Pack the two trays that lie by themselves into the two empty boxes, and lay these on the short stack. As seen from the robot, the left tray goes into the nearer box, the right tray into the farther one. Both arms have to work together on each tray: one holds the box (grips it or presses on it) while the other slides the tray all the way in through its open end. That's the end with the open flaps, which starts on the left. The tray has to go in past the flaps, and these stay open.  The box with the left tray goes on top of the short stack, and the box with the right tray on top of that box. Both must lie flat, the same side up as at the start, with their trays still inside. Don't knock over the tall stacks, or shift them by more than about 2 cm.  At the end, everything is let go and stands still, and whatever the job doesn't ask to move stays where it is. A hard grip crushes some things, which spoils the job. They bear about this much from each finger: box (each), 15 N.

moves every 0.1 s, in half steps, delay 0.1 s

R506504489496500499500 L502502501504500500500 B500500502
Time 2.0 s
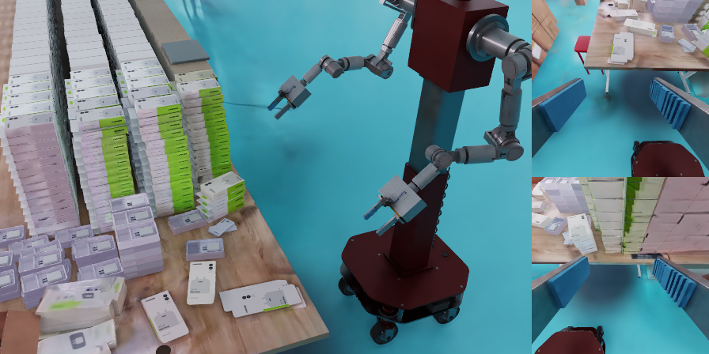C534 R504755757429566475467500594075e615717803 L582772588429566475465498594075e699721625 E500543

R510510480493500495500 L499500502508502503500
R510512478493500495500e490496515 L500500500508502503500
R512512479493500495500e488494526 L500500500508502501500
R511512481493500495500 L500500500510502502500
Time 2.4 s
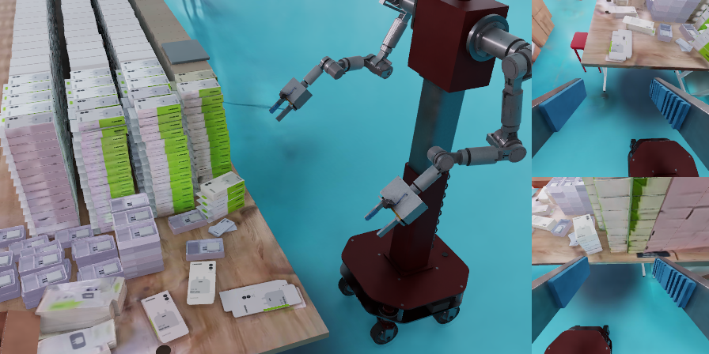C534 R506757753431567472467505594075e614717804 L583773588430568479466493594074e700720622 E500543

R510512478493500495500 L500500500509502503500
R510512478493500495500e492496510 L499500502507502503500
R508508484495500496500e489494517 L497498501506500502500
R507508486495498496500 L499498502506500502500
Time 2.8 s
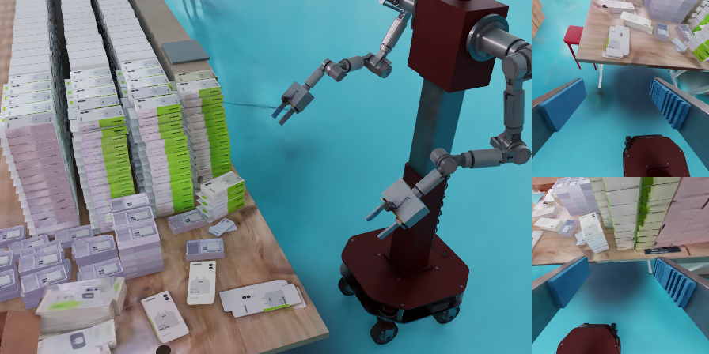C534 R508759748433568469468511594075e613717805 L584775588429569484467487593074e701719617 E500543

R509512482493500495500 L499500502508502501500
R512512479493500495500 L499500502510502502500
R513510477493500495500 L500500500510502502500
R510512478493500495500 L500500500508502501500
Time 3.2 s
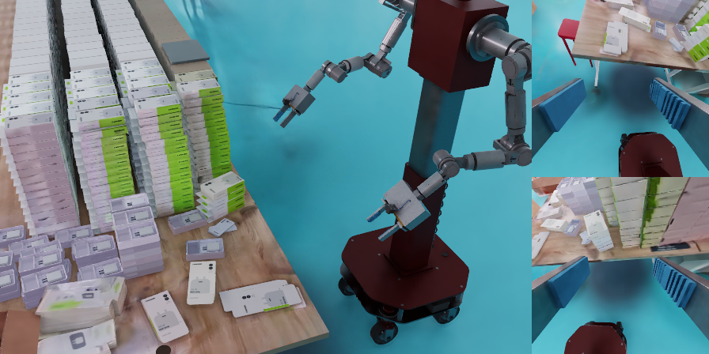C534 R510761744435568466468516593075e613717805 L585776588429570489467481593074e702718613 E500543

R511512476493500495500 L499500502507502503500
R513510477491500495500 L499500502509502503500
R507508486494500498500e499498504 L499498502507500503500
R507510486494500498500 L499498502506502502500
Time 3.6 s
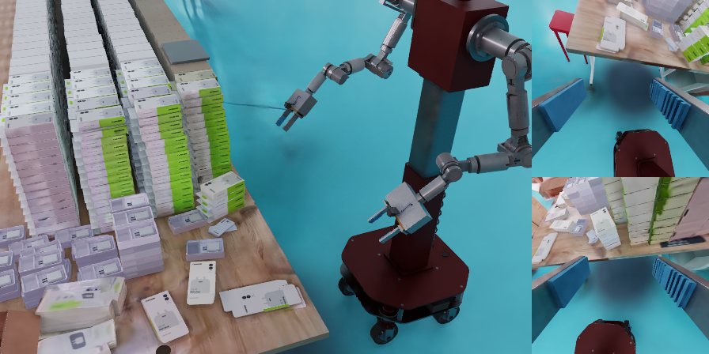C534 R513762738437568462469523592075e614717803 L586778588429570494468476592074e703717608 E500543

R510512480493500495500 L499500502508502501500
R510510478493500495500 L499500502508502501500
R510510478493500495500 L499500502507502503500
R512512479493500495500 L499500502509502503500
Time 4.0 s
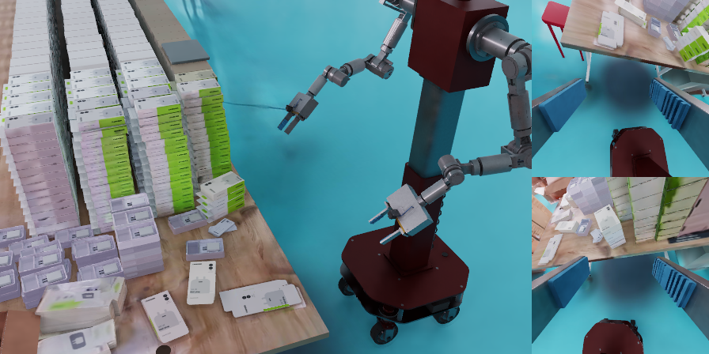C534 R515765734439568459470528591075e614717802 L587779588429570499469470590074e704715603 E500543

R513510477493500495500 L499500502510502502500
R511510476491500495500 L499500502508502501500
R508510484493500495500 L497498501506500502500
R507508486495500496500 L497498501507500503500
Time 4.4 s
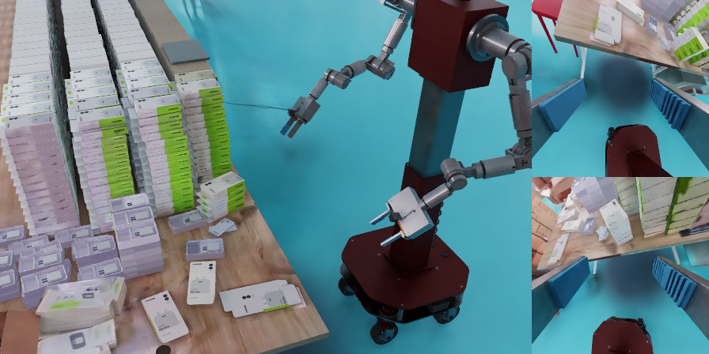C534 R517767729442568455470534589075e615717800 L588781588429570504470465589074e704713598 E500543

R510510480493500495500 L499500504510502502500
R510510478493500497500 L499500502508502501500
R511510476493500497500 L499500502508502501500
R511510476493500495500 L499502502510502502500
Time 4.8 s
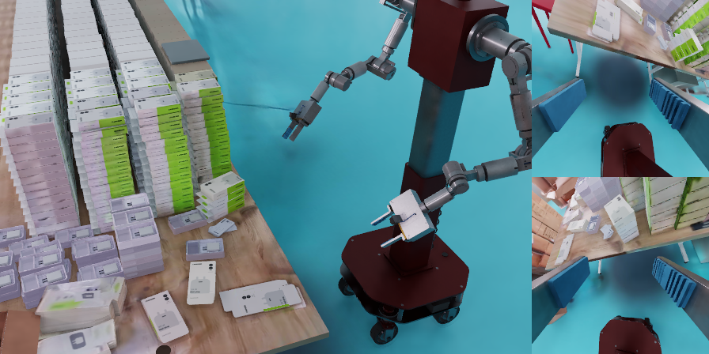C534 R519768724444567451471539587075e615717798 L589782588429570509471459587074e704710594 E500543

R512512479493500495500 L499502502509502503500
R512512479491502495500 L499500502507502503500
R508508484493502495500 L499498504506500500500
R508508484495500496500 L499498504508500501500
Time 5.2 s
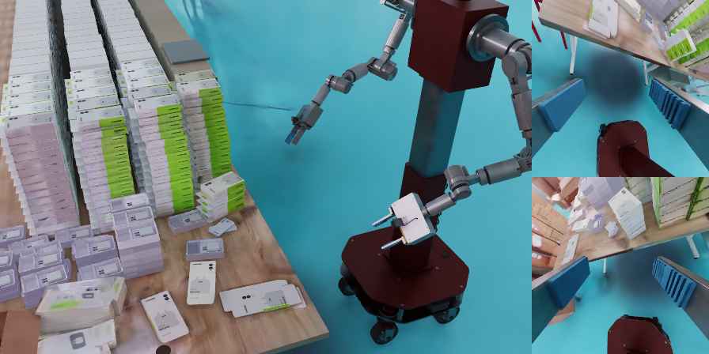C534 R522770720446566448474545585075e616718796 L590783588429569514472454584074e703707588 E500543

R510510480493500495500 L499500502510502502500
R510510478493500495500 L500500500508502501500
R510512478493500495500 L499500502508500501500
R511510476491500497500 L499502504510500502500
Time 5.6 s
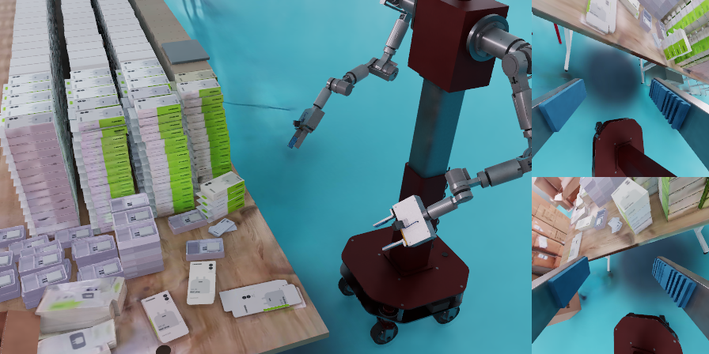C534 R524773715448565445475550583075e617718794 L591785588429568519473449582074e702704584 E500543

R513510477491500497500 L499502504509502503500
R512512479493500495500 L499500502510502502500
R507508486 L499498504508500501500
R507508486495500496500 L497498503507500503500
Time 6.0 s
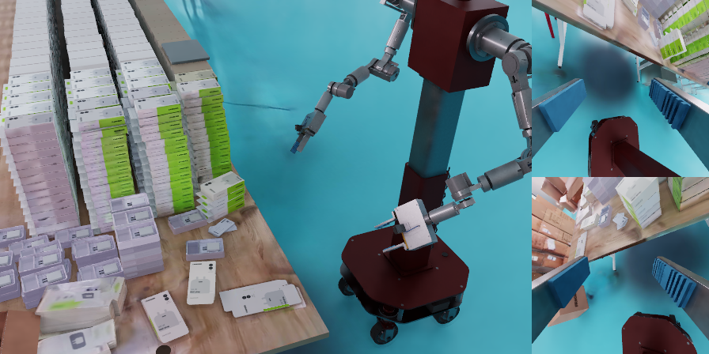C534 R527775710450564441477556580075e617717792 L591786588429567524474444579074e700703583 E500543

R510510478491500495500 L499502502510500502500
R511510476493502495500 L501502503511500500500
R510510478493502495500 L499502502508502501500
R511510476491500497500e491498501 L499502502508502501500
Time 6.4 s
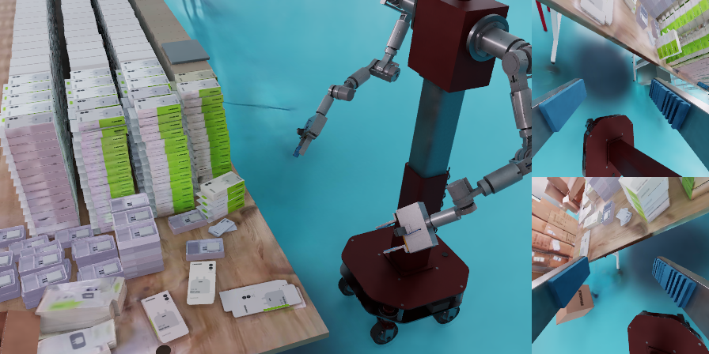C534 R529776706452563439479560578075e617717790 L592787588430565528475439575074e698704584 E500543

R510510478493500497500e490496503 L497500501510500502500
R511510481493500495500 L497500501510500502500
R507508486495500496500 L497500501506500502500
R506508483495500496500 L497500501506502502500
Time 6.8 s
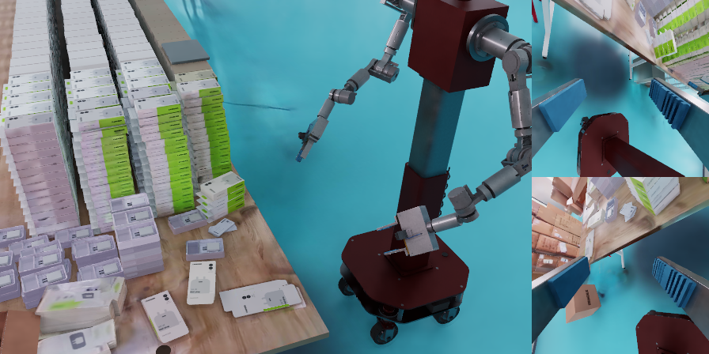C534 R531779701453560435483566574075e616717789 L593789588430563534475434571074e695706586 E500543

R510510478493500495500 L499502502508502501500
R510510478493500497500 L499502502508500501500
R510510478493500497500 L500502500510500502500
R510510478491502495500 L500502500510502502500
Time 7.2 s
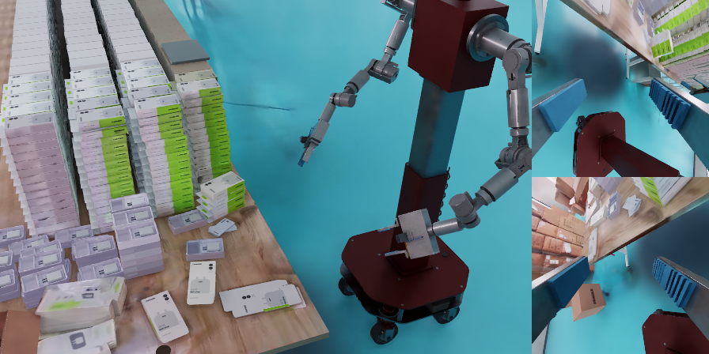C534 R533781697455558432485570570075e615716787 L594790588430560538476430568074e691706587 E500543

R510508478491502495500 L496500500508502501500
R510508478493500495500 L496500500508502501500
R508508484 L498500499506500500500
R508508484494500498500 L496500499506500500500
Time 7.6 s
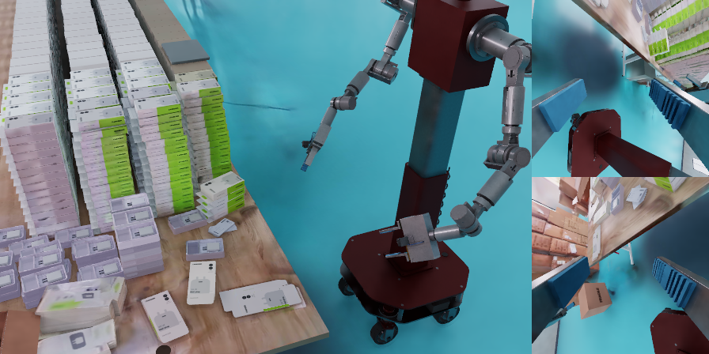C534 R536782692457556429488574566075e614715785 L595792588431558543477426564074e684705587 E500543

R510510480491502497500e479492499 L498502499508502501500
R508508478491502495500 L496500500510500502500
R510512480494498498500e502528494 L492500499509500503500
R510514480493500495500 L501508498508502501500
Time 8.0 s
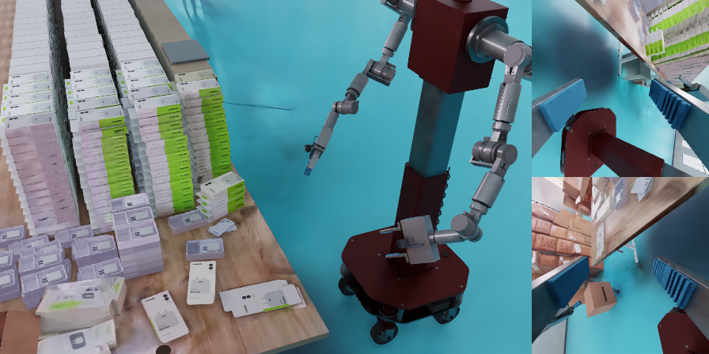C534 R538784687459553426489578562075e612716785 L595792589430554547478422558074e673702586 E500543

R508514477491502495500 L501508498506502500500
R510516478493502495500 L501508498506502500500
R507512488 L501506498506500500500
R506510485494500498500 L499506497506500500500
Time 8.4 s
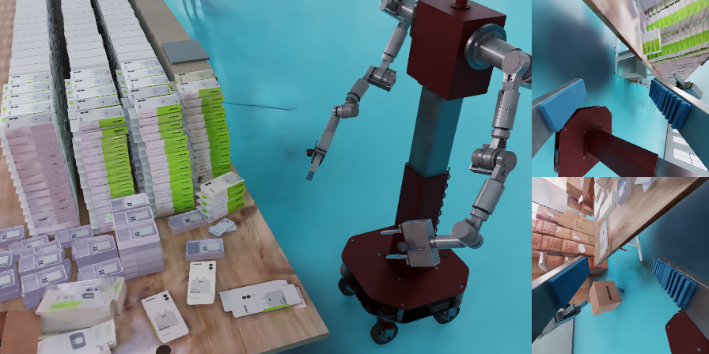C534 R540785682460551424492581558075e613723783 L597793589431551551478418553074e673707584 E500543

R508510479491500497500e497534501 L501506498508502501500
R510516478491500495500 L501510498508502501500
R510514478493502495500 L501510498508502501500
R510514478493502495500 L501510498506502500500
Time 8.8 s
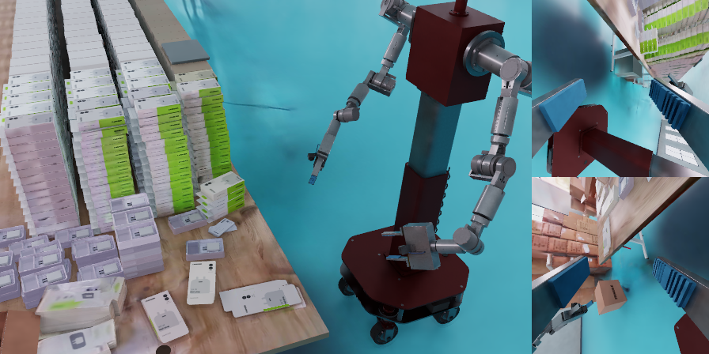C534 R542787678461548421495584554075e613728783 L597794589431548554479415549074e673711583 E500543

R510516478493500497500e496532499 L501510498506502500500
R510514480493500497500 L501508498508502501500
R508512484 L501508498506500500500
R506514485495502496500 L501508498506500500500
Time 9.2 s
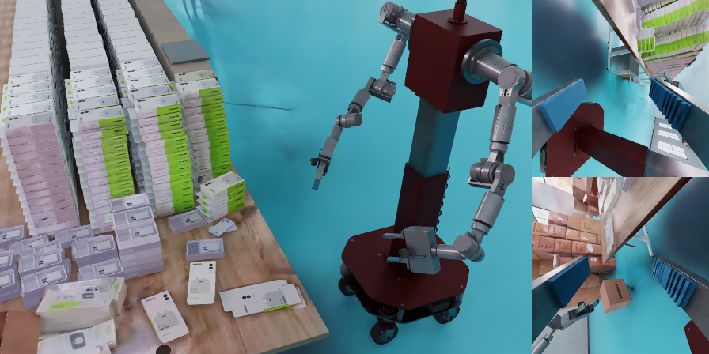C534 R545789673463545419497587549075e614735781 L598796589432544558480412543074e673717581 E500543

R510512480493502495500 L501506498508502501500
R510516478493500495500 L501510498506502500500
R510516478493500495500e494532498 L501510498506502500500
R510514480491500495500 L501508498508502501500
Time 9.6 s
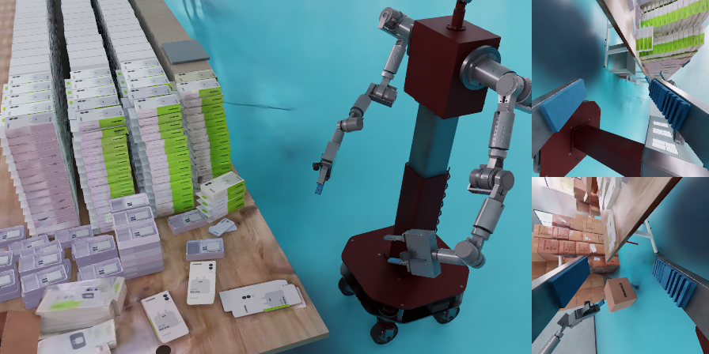C534 R548791668464542417502590544075e615741779 L599798589433541562480410538074e673722580 E500543

R510516480493500497500 L501510498508502501500e508536495
R507514481493502497500 L503510499508502501500e508534495
R506510485494502498500 L502508501
R506512485497500497500 L500506500504500500500
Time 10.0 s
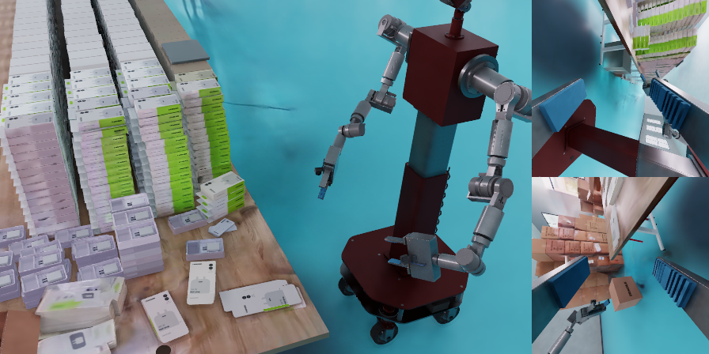C534 R549792664465538414503592540075e615747778 L600799589433537565481407533074e674727579 E500543

R506508485495500496500e498522495 L501504498506502500500
R505510487494502498500 L501508498
R504514489496500499500 L500508500504500501500
R504508489496500499500 L498504499504500500500
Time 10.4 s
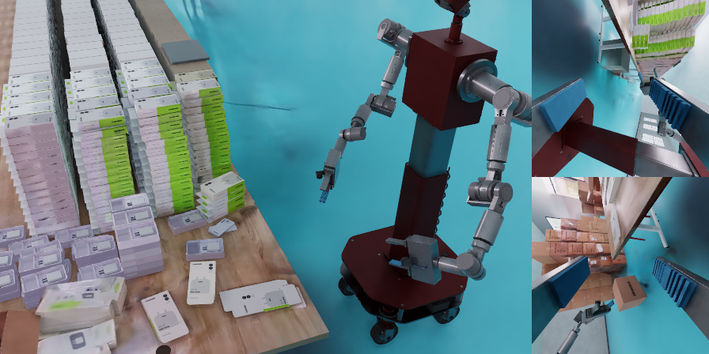C534 R551795660466536413507593536075e615752777 L601800589434534567481406529074e674731578 E500543

R503508493496502499500 L499506497504502500500
R503508493
R503510493496500499500e494514500 L500506500502500501500
R502506494e488504504 L500502500
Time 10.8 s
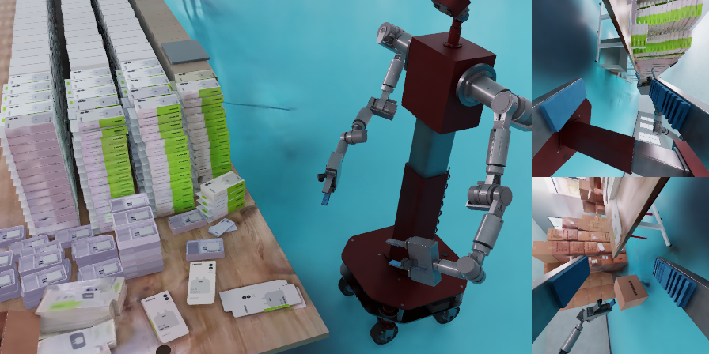C534 R553795658466534412507594534075e616755775 L601801589434532568481405526074e674734577 E500543

R502504494 L498502499502502501500
R500506496498500499500 L498504499
R500508496 L499506497502500501500
R500504496498502499500
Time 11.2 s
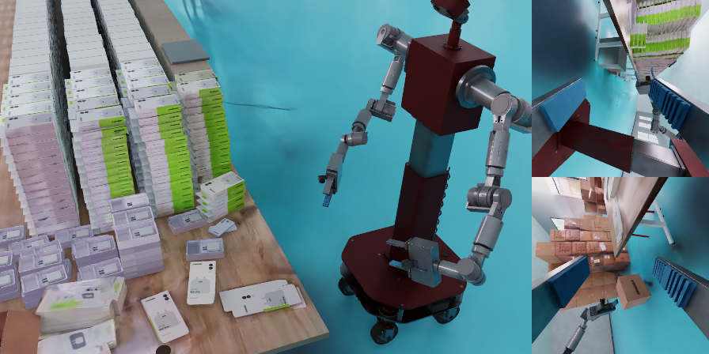C534 R553796656467533412508594532075e615757775 L602801589434531569481405524074e674736577 E500543

R500506496e498508499 L498504499503500499500
R501506496498500499500
R501506496
R500504496498502499500 L500502500504502501500
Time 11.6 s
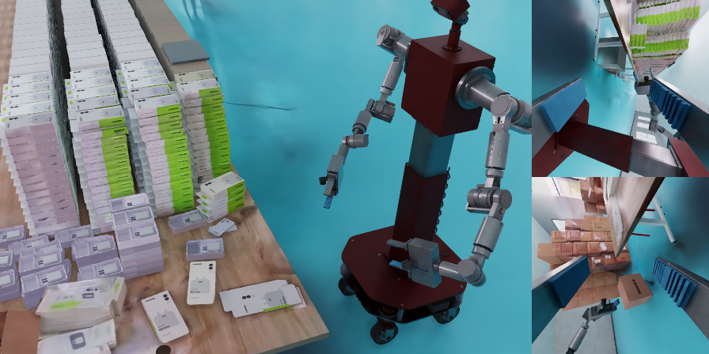C534 R554797655467532411510595531075e614757775 L602801589434530569480405523074e674737577 E500543

R499504497e503516499 L502504501e500514500
R501510496498500499500e497516501 L501506498
R501508496 L500500500504500500500
R499502497497502497500
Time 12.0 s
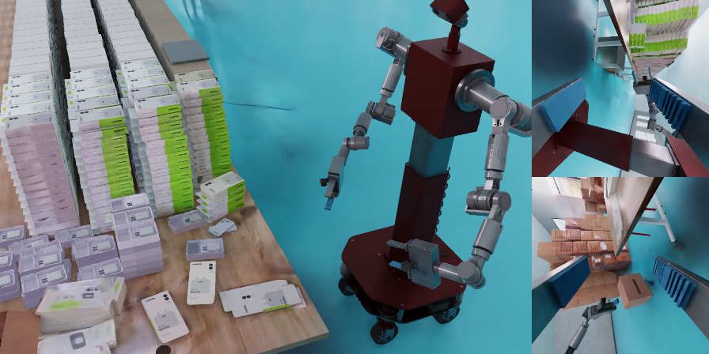C534 R555797654467532411509595530075e615760775 L602802589434529570481404522074e674738577 E500543

R498504499
R497504501
R497504503
R497504501
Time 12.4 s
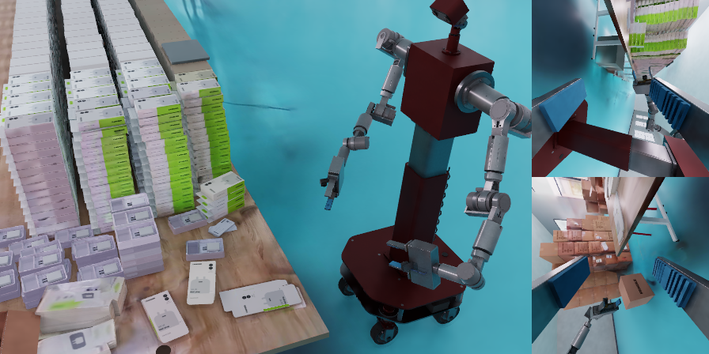C534 R555797653467531411510595529075e615761774 L602802589435528570481404521074e674739576 E500543

hold
hold
hold
hold
E500557
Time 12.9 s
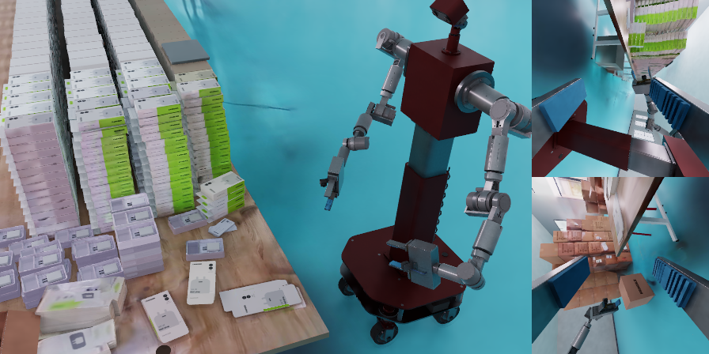C534 R555797653467531411510595529075e615761774 L602802589435528570481404521074e674739576 E500543

E500557
E500520
hold
hold
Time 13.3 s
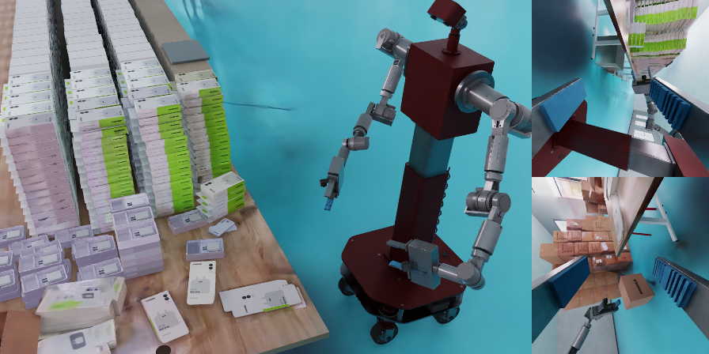C534 R555797653467531411511595529075e615761774 L602802589435528570481404521074e674739576 E500554

B503504497
B506508494
B509511491
B511514490
B512514488
B512514488
